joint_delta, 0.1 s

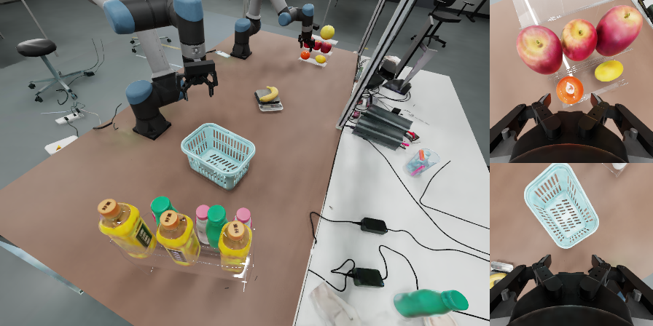R joints -204 -116 116 -90 -90 17, 330 -535 309, -1 0 -100, -66 -75 1, 85. L joints -187 -82 126 -140 -71 -70, 490 684 111, 15 31 -94, 90 -43 1, 85. Camera 755 -1085 759, -23 59 -78, 90 43 7

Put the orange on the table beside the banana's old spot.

L510520507470499511501
